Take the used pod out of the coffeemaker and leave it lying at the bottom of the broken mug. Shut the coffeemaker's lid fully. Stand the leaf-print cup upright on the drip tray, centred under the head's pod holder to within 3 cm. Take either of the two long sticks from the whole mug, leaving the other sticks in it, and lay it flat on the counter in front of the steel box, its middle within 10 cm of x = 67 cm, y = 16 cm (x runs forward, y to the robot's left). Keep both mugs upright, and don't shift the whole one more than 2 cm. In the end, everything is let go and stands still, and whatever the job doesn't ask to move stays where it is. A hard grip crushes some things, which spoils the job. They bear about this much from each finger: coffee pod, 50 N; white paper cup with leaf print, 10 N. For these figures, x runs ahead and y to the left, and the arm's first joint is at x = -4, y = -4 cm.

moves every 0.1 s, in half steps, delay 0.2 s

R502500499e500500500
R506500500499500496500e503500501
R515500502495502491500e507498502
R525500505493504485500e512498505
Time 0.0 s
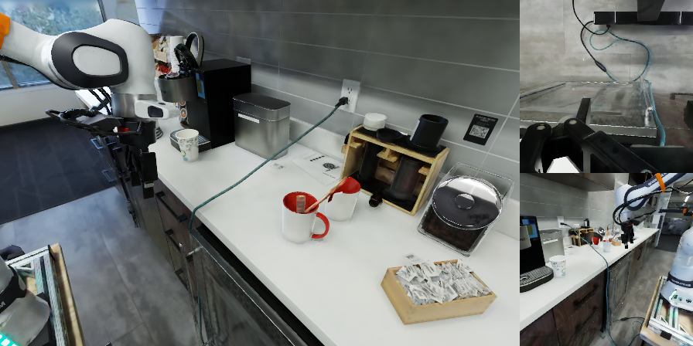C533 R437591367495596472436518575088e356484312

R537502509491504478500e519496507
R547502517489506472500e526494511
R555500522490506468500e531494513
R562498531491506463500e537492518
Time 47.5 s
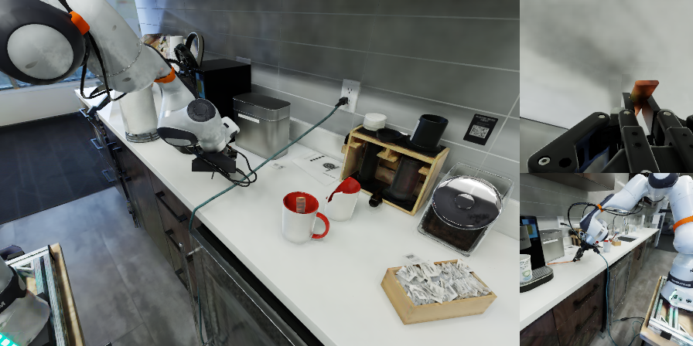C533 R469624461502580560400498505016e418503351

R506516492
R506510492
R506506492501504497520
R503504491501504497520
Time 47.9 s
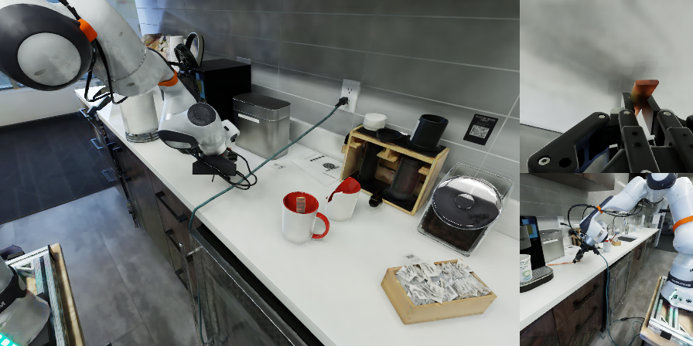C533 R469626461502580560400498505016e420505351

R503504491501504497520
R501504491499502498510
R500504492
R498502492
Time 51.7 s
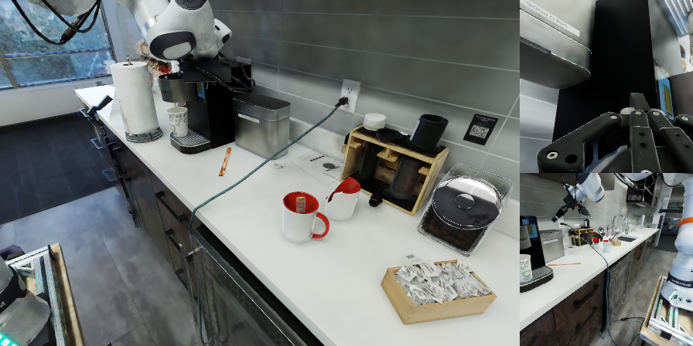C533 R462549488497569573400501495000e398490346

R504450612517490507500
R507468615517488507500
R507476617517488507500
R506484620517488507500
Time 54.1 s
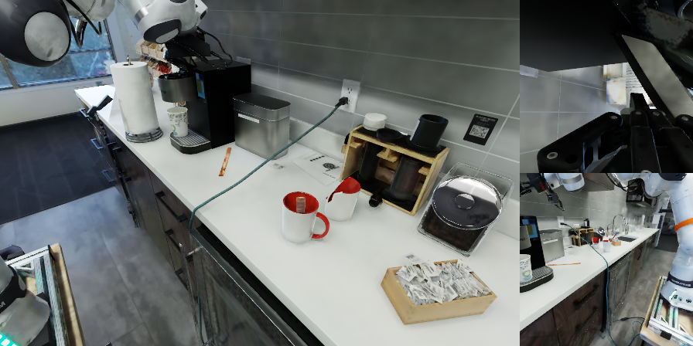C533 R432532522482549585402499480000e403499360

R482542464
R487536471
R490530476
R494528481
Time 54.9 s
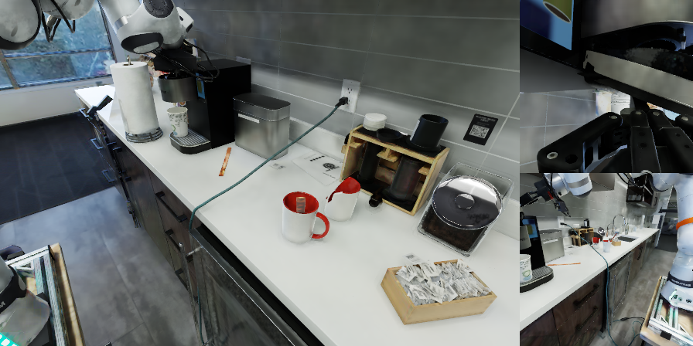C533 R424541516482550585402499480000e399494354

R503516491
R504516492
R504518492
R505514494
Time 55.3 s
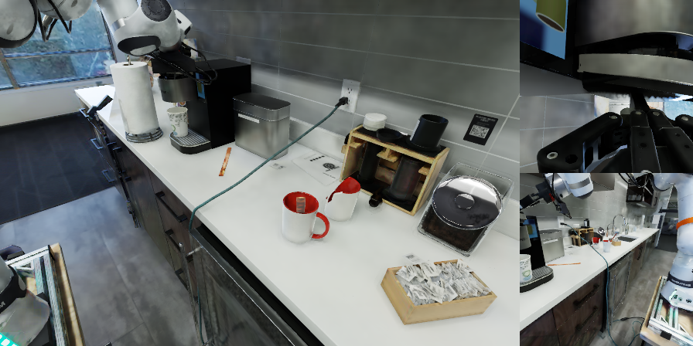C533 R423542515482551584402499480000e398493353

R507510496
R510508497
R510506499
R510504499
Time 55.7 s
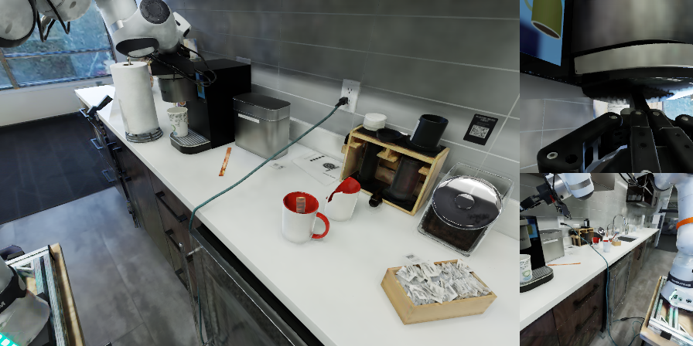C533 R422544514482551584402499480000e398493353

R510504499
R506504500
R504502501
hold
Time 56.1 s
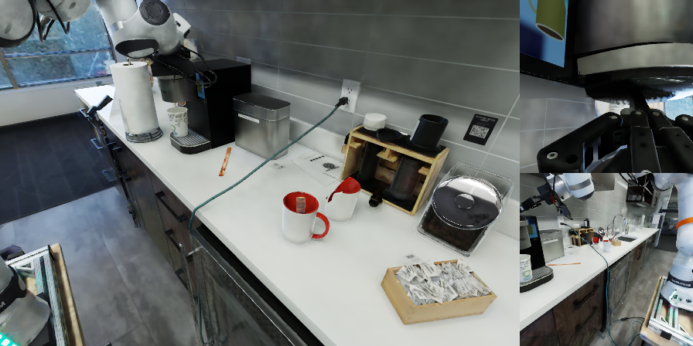C533 R423544514483550585402500481000e398493353

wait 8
R501480491
R502458479
R499444456500498500540
R492434435498498501540
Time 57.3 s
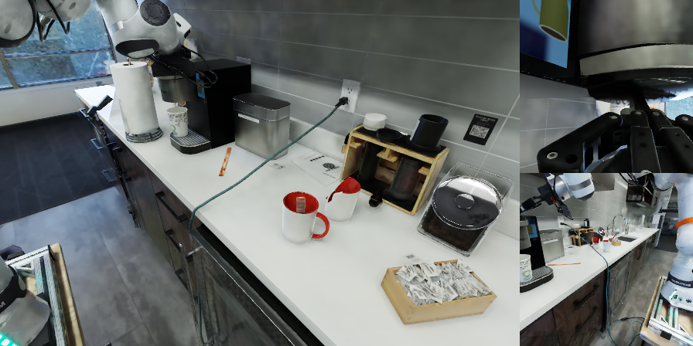C533 R424544513484550585402500481000e398493352

R486440421497498499540
R481454418495498497540
R479470425494498495540
R480482437494500495540
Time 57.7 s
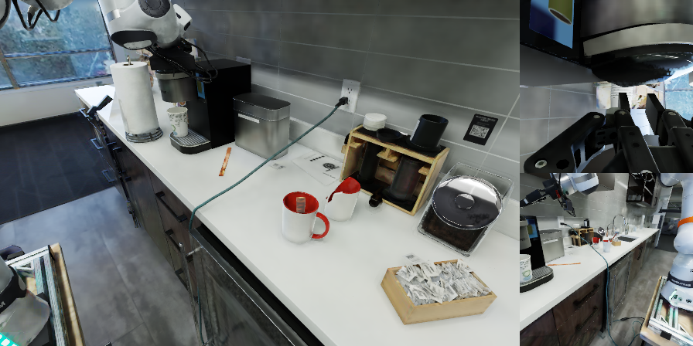C533 R425536506482548586402498481033e392489347

R483486447495500497540
R486486454495500497536
R487484460497498497526
R489482464497498499516
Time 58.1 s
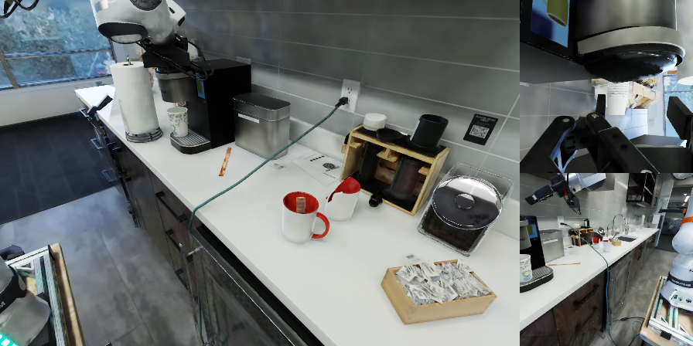C533 R423534500483549586402499481072e384486343

R489482464497498499507
R491480465
R490480468
R492480473
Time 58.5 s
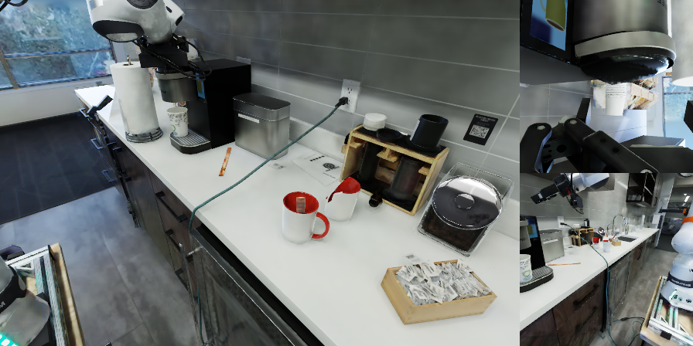C533 R423534497483549585402499481088e380485342

R491482478
R490484482
R491484486
R492484488
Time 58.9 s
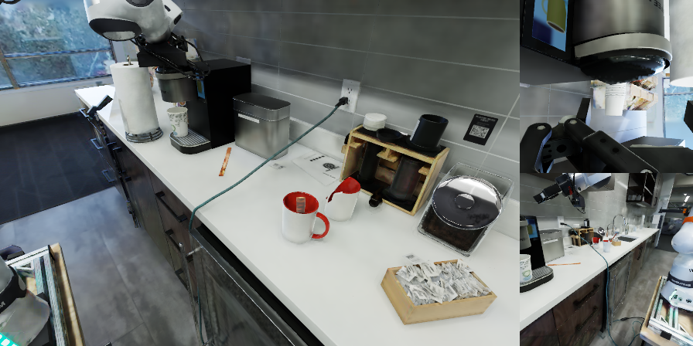C533 R423534495483550585402499481088e377484340

R492482488
R494484489
R495488491
R496496495
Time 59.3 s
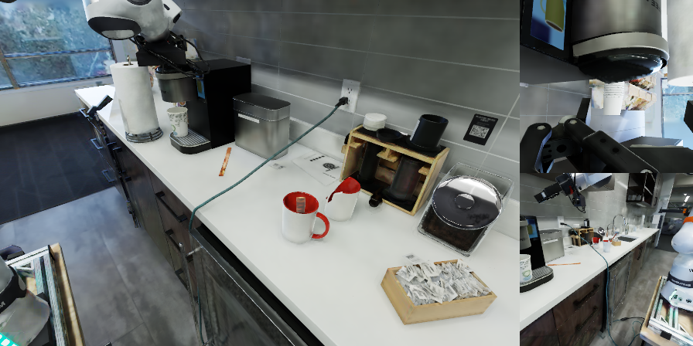C533 R422532494482550585402500480088e376484340

hold
hold
hold
hold
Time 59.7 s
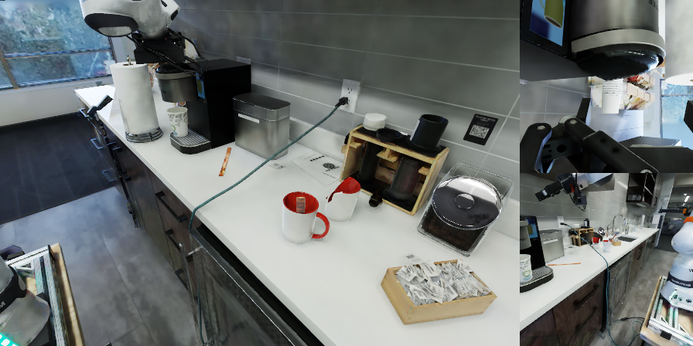C533 R421532493483550585402501480088e374484339

hold
hold
hold
hold
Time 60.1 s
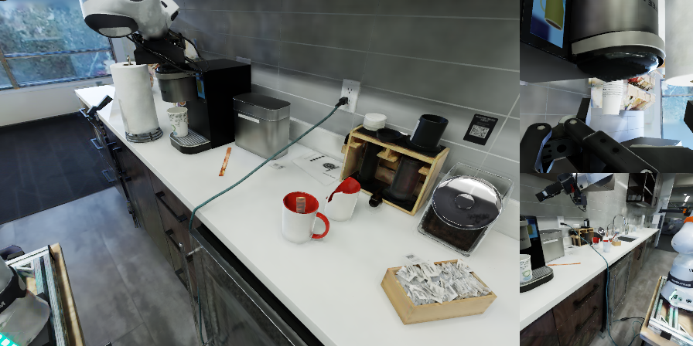C533 R421532493483550585402500480088e374484339

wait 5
R501498504
R501498504
R499496504
R499496504
R499496503
hold
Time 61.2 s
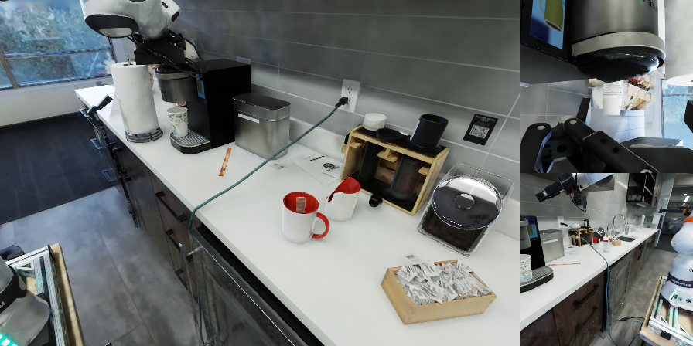C533 R422532493483550585402499480088e374484339

hold
hold
hold
hold
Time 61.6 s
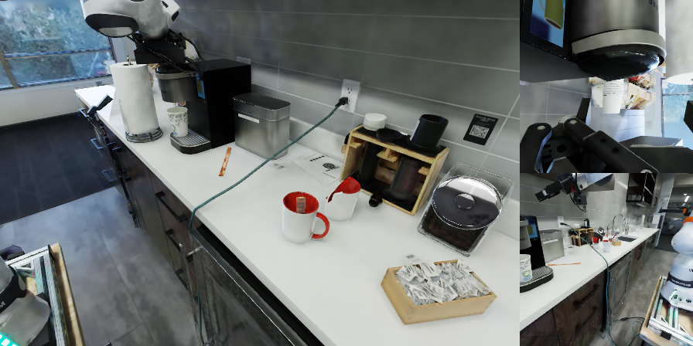C533 R422532493483550585402499480088e374484339

done
